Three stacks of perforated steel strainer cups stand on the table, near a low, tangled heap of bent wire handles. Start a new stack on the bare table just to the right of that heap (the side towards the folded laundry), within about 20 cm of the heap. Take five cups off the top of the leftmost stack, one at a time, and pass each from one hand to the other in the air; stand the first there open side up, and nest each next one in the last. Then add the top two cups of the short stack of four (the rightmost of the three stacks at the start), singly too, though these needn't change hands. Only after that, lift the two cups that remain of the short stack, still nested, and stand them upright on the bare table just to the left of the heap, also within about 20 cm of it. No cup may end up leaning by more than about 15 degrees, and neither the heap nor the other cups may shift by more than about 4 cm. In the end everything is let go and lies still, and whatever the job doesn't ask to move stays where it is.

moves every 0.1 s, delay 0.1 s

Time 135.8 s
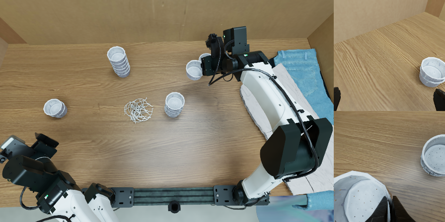C570 R533654348458579545588523540005 L385651274426539554560501580090

R455477455506466501495
R459480458506469502495
R464486463506475502495
R468491466506481502495
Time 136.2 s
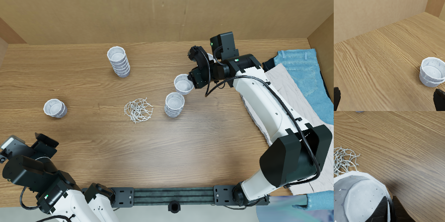C570 R520654335447580530572523565005 L385651274426539554560501580090

R477497474506488503495
R483501483506493503495
R490501491505496503495
R493500494505497503495
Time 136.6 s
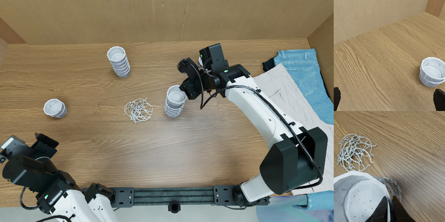C570 R514660328445580525566523572005 L385651274426539554560501580090

R495496498505498503495
R495493498504498503495
R495488499505498503495
R495487499505498503495
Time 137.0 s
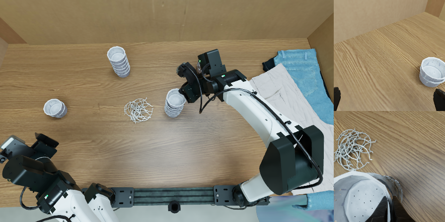C570 R514663328445579525566523572005 L385651274426539554560501580090

R495486499504498503495
R495484499504498503495
R494484500505498503495
R494484500505498503495
R495485500504498503495
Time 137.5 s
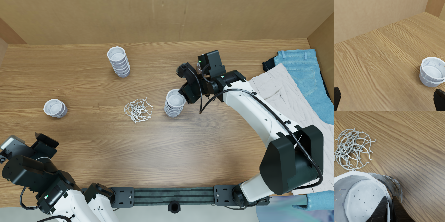C570 R514662328444579526565522572005 L385651274426539554560501580090

R497488499503499502495
R498493500
R499497500
hold
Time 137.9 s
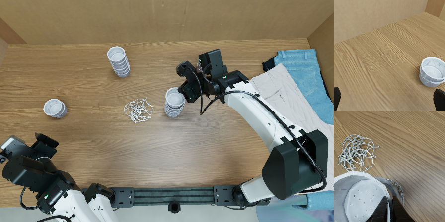C570 R513659328442577527564522574005 L385651274426539554560501580090

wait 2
R500504501499500500495
R500508501498500499495
R500512500497500499495
R500516500496500498495
R500518500495500498495
R500522500494500498495
R500522500494500498495
R500521500495500498495
R501517500496500498495
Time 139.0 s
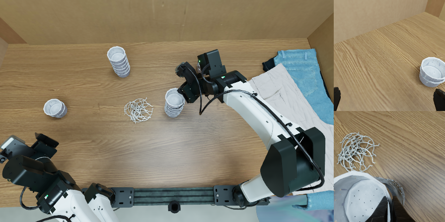C570 R513661328443578526564523573005 L385651274426539554560501580090

R501516500496500498495
R501516500496500498495
R501516500496500498495
R501516500496500498495
R501516500496500498495
R501512500497500498495
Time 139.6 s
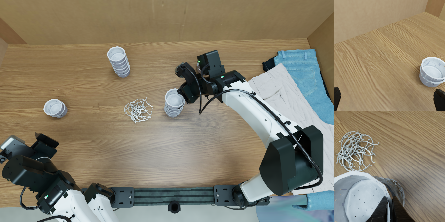C570 R513664328443579524564524573005 L385651274426539554560501580090

R501506500
hold
hold
R500501500500501500527
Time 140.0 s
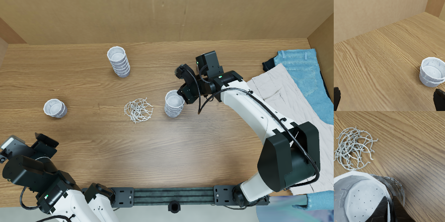C570 R513665328444579523564524573005 L385651274426539554560501580090

R500501500500501500527
R501501500499501500518
hold
hold
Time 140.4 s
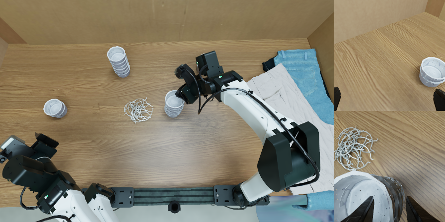C570 R513665327444579523564524573031 L385651274426539554560501580090

hold
R500493500501500500500
R500486500503500501500
R500472501507500503500
R500458501511500504500
R510452510510502504500
R519453520508504503500
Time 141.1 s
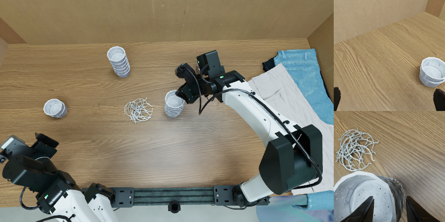C570 R513660327443578526564522574031 L385651274426539554560501580090

R531467536505513502500
R540476549505521502500
R545491551501528502500
R548501553499533501500
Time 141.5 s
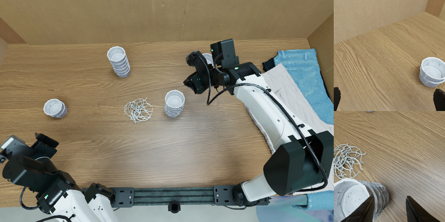C570 R524654338447576537575522563031 L385651274426539554560501580090

R550503553498536500500
R551501554498537500500
R552500555499538500500
R553500555500538500500
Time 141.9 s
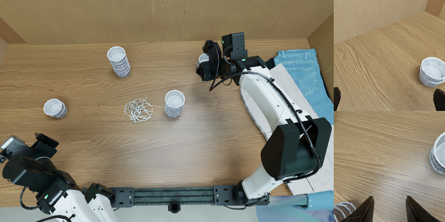C570 R538659353462579549592523533031 L385651274426539554560501580090

R551502552500537500500
R549503548500535500500
R540506541501528500500
R533509535502522500500
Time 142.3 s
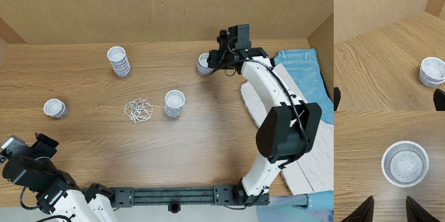C570 R551664367479581555597524501031 L385651274426539554560501580090

R523511526503515500500
R516511520503510499500
R512505515503506499500
R511503512503505499500
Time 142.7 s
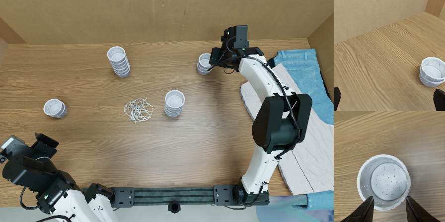C570 R554671372485581556597524492031 L385651274426539554560501580090

R510497511503504499500
R510495509503504499500
R510494508502503499500
R510493508503503499500
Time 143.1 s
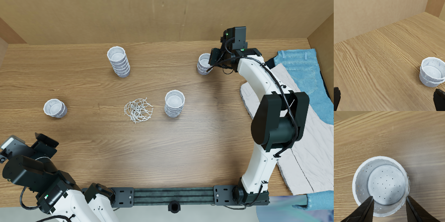C570 R554672373485581557597524492031 L385651274426539554560501580090

R510493508503503499500
R510492508503503499500
R508492507503503500500
R505494506502502500500
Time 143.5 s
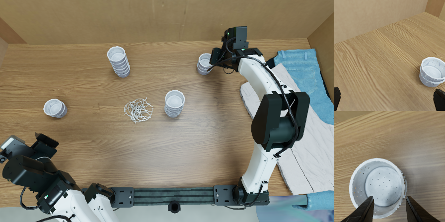C570 R556671374486580558597524490031 L385651274426539554560501580090

R502496503
R500498501
hold
hold
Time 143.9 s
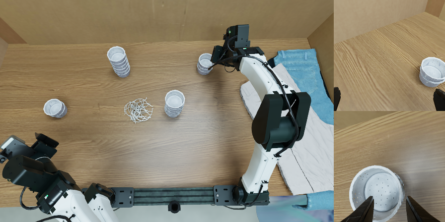C570 R557670375487579559597524490031 L385651274426539554560501580090

hold
R500507502
R501514505
R501519507
R502521507
R501517506
R501515505
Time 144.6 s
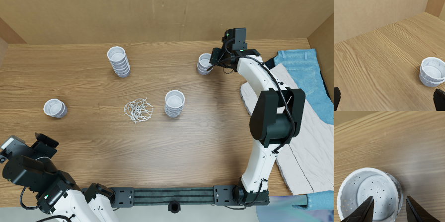C570 R557677377487580559597524489031 L385651274426539554560501580090

R500512503
R500512502
R500511500
R500510499
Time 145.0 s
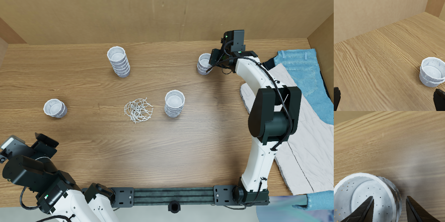C570 R557680378487579560597524489031 L385651274426539554560501580090

R500508498
R500507497
R500506497
R500507497
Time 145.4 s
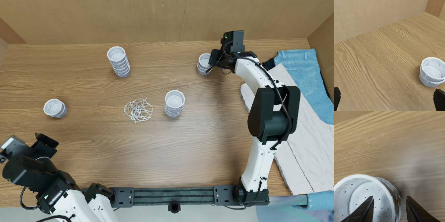C570 R557680379487579560597524489031 L385651274426539554560501580090

R500507496
R500507496
R500507496
R500506496
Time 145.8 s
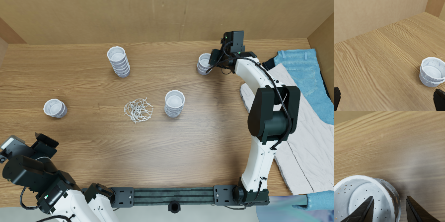C570 R558681379487579560596524489031 L385651274426539554560501580090

R499504497
R499502499
hold
hold
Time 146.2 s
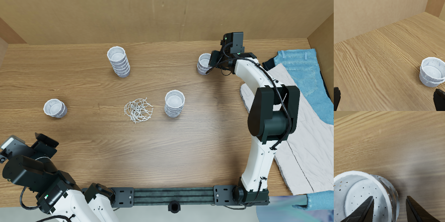C570 R558682378487580559597524489031 L385651274426539554560501580090

R500499500500500500468
R500499500500500500468
R500499500500500500490
R500501498499500500495
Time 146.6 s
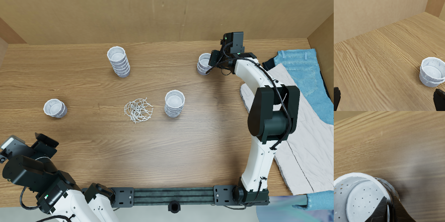C570 R558682378487579560596524489006 L385651274426539554560501580090

R500500499500500500495
R500500499500500500494
R500493500501500500494
R500486501503500500495
R499472502505500500494
R499458504508500500494
R499441504512500500495
R499425506516500501494
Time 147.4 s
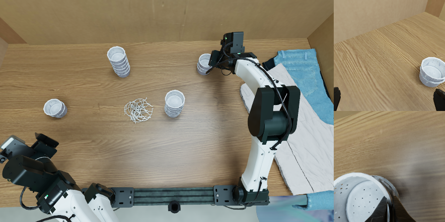C570 R558680378487579560596524489006 L385651274426539554560501580090

R495413502514497500494
R492409497511495500494
R478412484509485500494
R465410476511476500494
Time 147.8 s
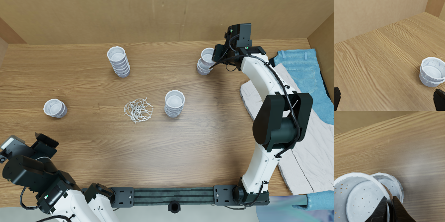C570 R557665374486579560597523493006 L385651274426539554560501580090

R451420463511467501494
R440430456511462501494
R434447448509460501494
R435466441505460501494
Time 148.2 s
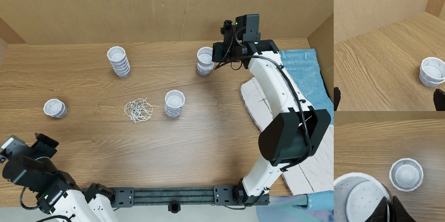C570 R544648360468577555594522524006 L385651274426539554560501580090

R440477442504462501494
R445478444504464501494
R449477448505467502494
R453476452506469503494
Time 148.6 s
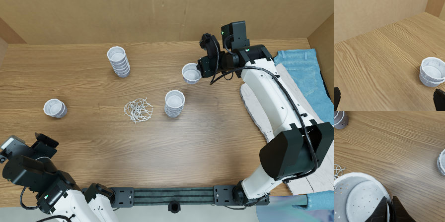C570 R527648343453580537581523555006 L385651274426539554560501580090

R459482457506475503494
R463489461505481503494
R471498469505488504494
R477502478505492504494
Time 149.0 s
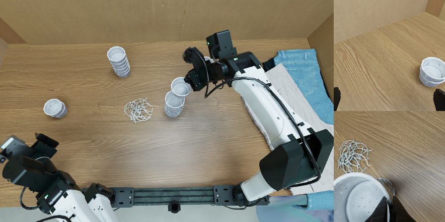C570 R516650331446580527568522570006 L385651274426539554560501580090

R486503485504496504494
R490501491504497504494
R493495494504498504494
R493491495504498504494
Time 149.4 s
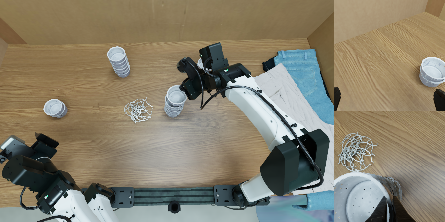C570 R514656329445579526566522572006 L385651274426539554560501580090

R493490495503498503494
R494490495503498503494
R494490495502499503494
R494490495502498503494
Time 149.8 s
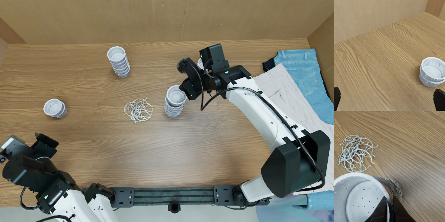C570 R514656328445579527566521572006 L385651274426539554560501580090

R494490495502498503494
R494490495502499503494
R494490496502499502494
R495491497502499502494
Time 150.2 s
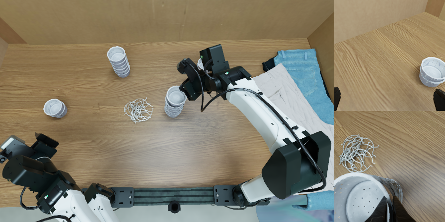C570 R514656327444578527565521573006 L385651274426539554560501580090

R496492499
R498493501
R499496501
hold
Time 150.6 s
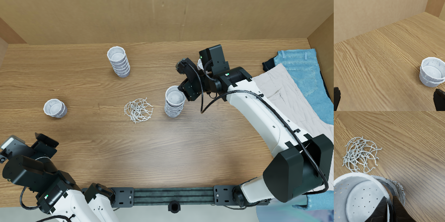C570 R513654327443577528564521574006 L385651274426539554560501580090

hold
hold
R499500502
R499501503
R499504503
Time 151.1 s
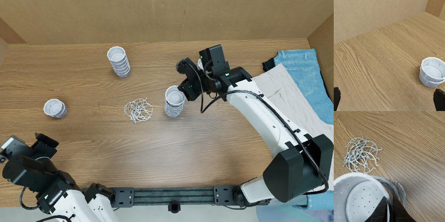C570 R513654327443577528564521574006 L385651274426539554560501580090

R499507502499500500494
R500511501497500499494
R500516500496500498494
R500519501495500498494
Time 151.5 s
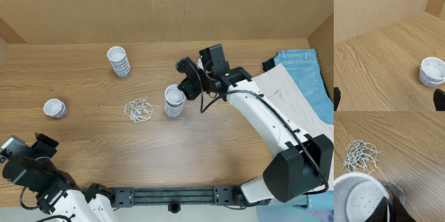C570 R512654328442576529564521574006 L385651274426539554560501580090

R500521501494500498494
R500522501494500498494
R500520501495500498494
R501517500496500498494
R501515500496500498494
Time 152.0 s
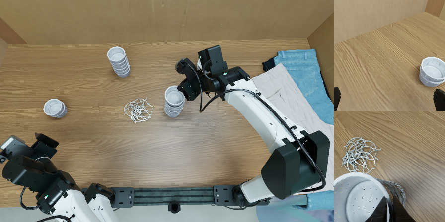C570 R512656328443577527564522573006 L385651274426539554560501580090

R501515500496500498494
R501515500496500498494
R501515500496500498494
R501515500496500498494
R501512500497500498494
R501507500
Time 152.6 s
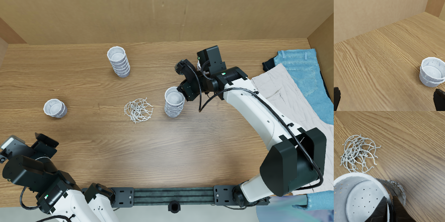C570 R512659328443579525564523573006 L385651274426539554560501580090

R501502500
hold
hold
R500501501500500500526
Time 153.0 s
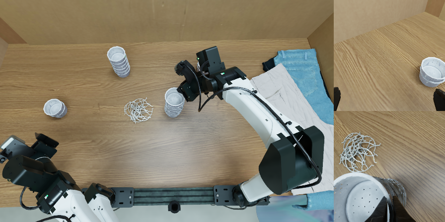C570 R512660328444579524564524573006 L385651274426539554560501580090

R500500501500500500526
R500500501500500500518
hold
hold
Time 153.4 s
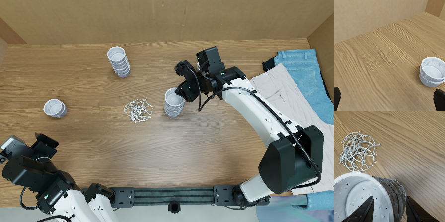C570 R512660328444579524565524573031 L385651274426539554560501580090

hold
R500492501502500501500
R500485501504500501500
R501471500508500503500
R501457499511500504500
R513458507512502504508
R526467516511504503508
R539492527513512502511
R548509534517520502508
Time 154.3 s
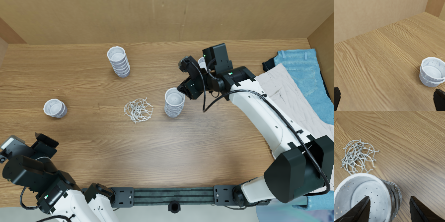C570 R518652333442573536567518572042 L385651274426539554560501580090

R553525528517526501512
R556535523514530500508
R558537525513533501511
R559537527513535501508
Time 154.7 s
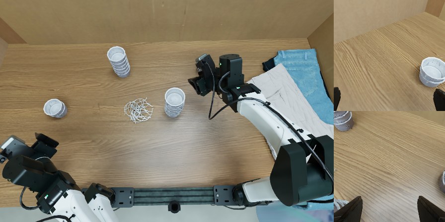C570 R532661345453559566583504556057 L385651274426539554560501580090

R555539529511534502512
R553548528507533502508
R545546526503528501511
R539538526503524501508
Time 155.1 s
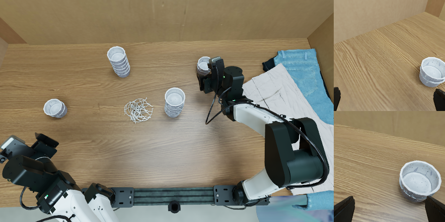C570 R545672357473545585595500531072 L385651274426539554560501580090

R527524525502517501512
R518513526502512501508
R512499525503508501511
R510492522504506501508
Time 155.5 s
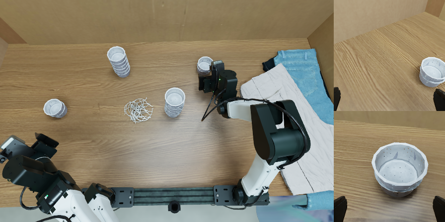C570 R549682363482547587598500520086 L385651274426540554560501580090

R509491515504505500500
R510493509503505500500
R510495506502505500500
R509494506502505500500
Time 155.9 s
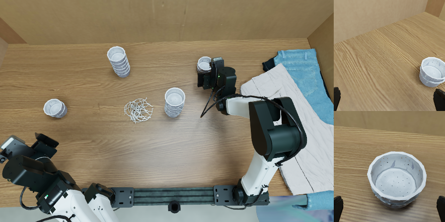C570 R549681365483545587598500519090 L385651274426540554560501580090

R509494506502504501500
R509494506502504501500
R507495505502503501500
R505496504
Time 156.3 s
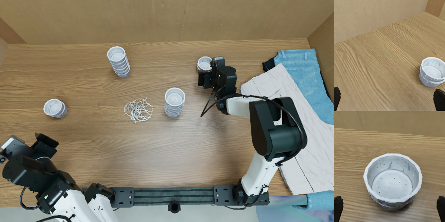C570 R551680366485544588599500517090 L385651274426540554560501580090

R502498502
R501499501
hold
hold
